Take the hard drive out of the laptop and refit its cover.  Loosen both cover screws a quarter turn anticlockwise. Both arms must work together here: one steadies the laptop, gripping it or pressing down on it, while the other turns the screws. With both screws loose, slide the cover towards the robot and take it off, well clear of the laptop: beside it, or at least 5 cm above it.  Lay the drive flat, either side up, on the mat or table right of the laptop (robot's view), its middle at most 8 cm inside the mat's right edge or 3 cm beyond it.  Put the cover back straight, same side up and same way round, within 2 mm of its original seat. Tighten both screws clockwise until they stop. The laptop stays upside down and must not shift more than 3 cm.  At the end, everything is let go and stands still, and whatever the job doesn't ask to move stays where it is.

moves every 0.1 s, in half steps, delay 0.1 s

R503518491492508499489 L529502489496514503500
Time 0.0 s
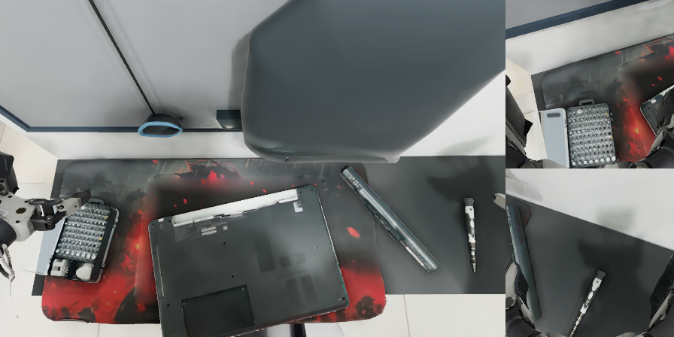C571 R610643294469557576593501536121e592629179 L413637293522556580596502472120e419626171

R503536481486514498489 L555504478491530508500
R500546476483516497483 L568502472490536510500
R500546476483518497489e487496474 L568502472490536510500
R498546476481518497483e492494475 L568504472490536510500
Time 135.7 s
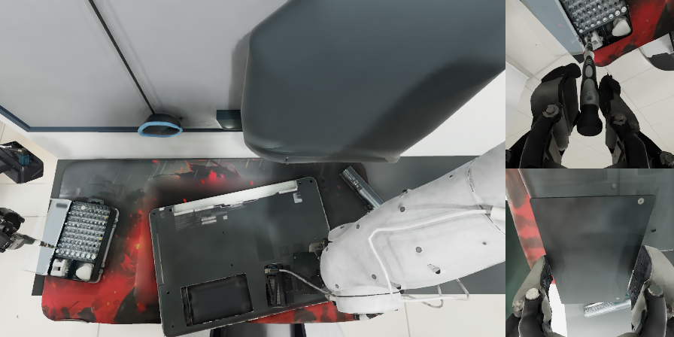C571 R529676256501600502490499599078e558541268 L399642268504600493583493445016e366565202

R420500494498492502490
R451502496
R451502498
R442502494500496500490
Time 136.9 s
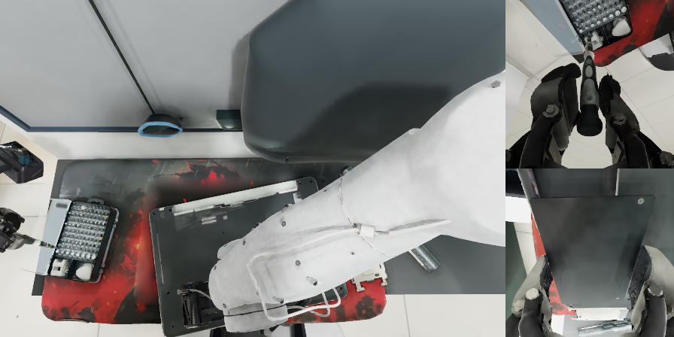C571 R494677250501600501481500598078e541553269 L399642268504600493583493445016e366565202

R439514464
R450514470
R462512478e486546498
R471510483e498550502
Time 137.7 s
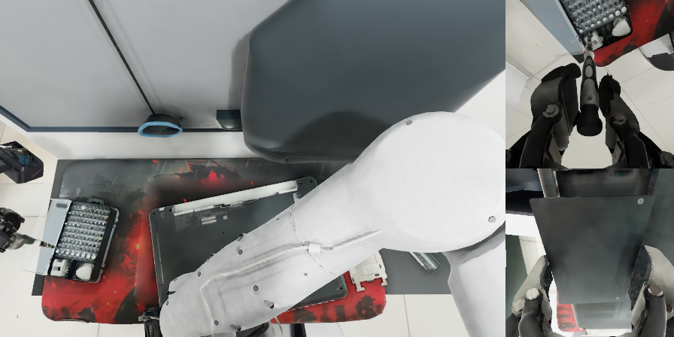C571 R479681241500600501480499598077e535570269 L399642268504600493583493445016e366565202

R487508498e513544504
R487510494
R487508498
R490508500
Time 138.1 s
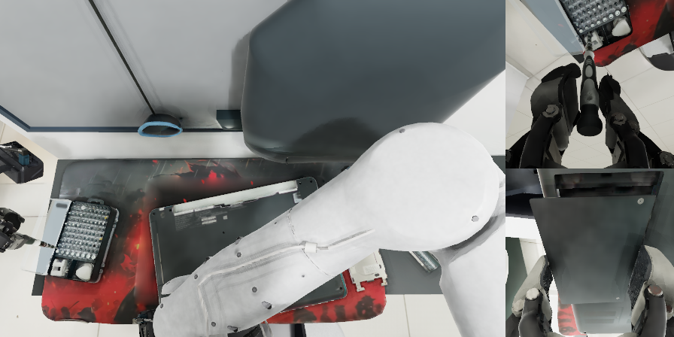C571 R477682240500600501480499598077e535575269 L399642268504600493583493445016e366565202

R494506501e510532500
R498504502e514530502
hold
hold
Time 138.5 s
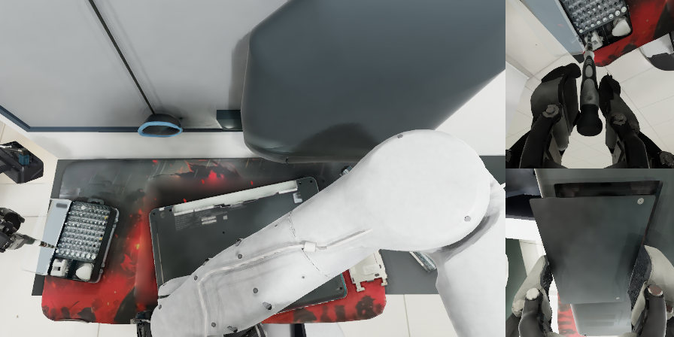C571 R476683240500600501480499598077e536578269 L399642268504600493583493445016e366565202

R499500504
R499500504
hold
hold
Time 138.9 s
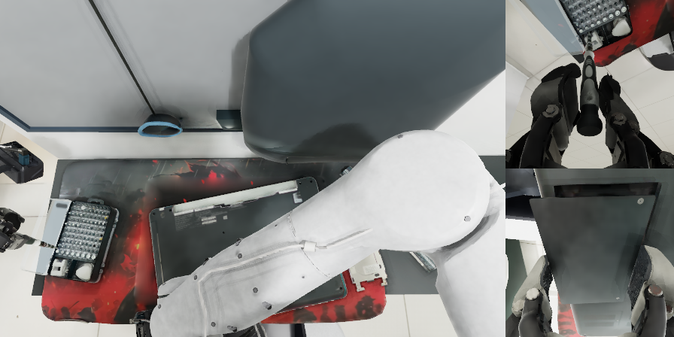C571 R476683240500600501480499598077e536579269 L399642268504600493583493445016e366565202

hold
R499504508500498500490
R496506513
R496506515502498500490
R497504509e512522500
R499508504e516530499
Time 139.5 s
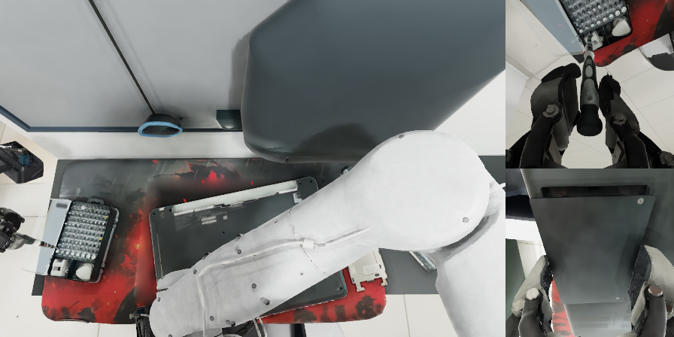C571 R475683242500600502479498598077e536579269 L399642268504600493583493445016e366565202

R499512496
R500510498
R500508500
R500508500e512522498
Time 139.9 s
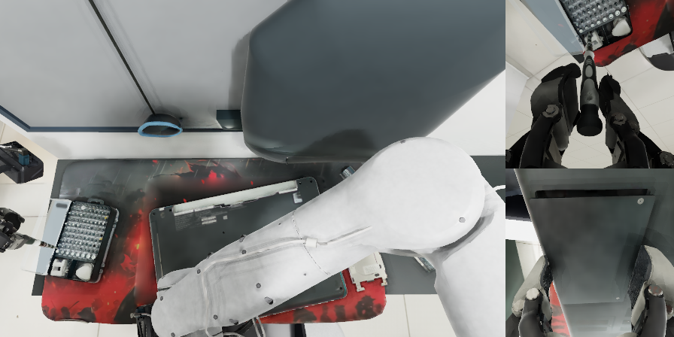C571 R475685243500600502479498598077e538584269 L399642268504600493583493445016e366565202

R500508498e514526498
R502508498
R502506498
R502506498
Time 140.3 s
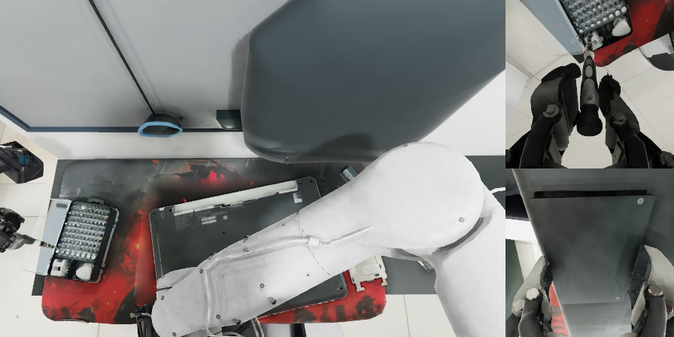C571 R475685243500600502479498598077e539586269 L399642268504600493583493445016e366565202

R502506498
R502506498
R500506498
R502506498
R502506498
R502506498
R502506498
R502506498
R500506498
R502506498
R502502498
R502498498
R500498498
R498500498498498500490
R498502500e508516499
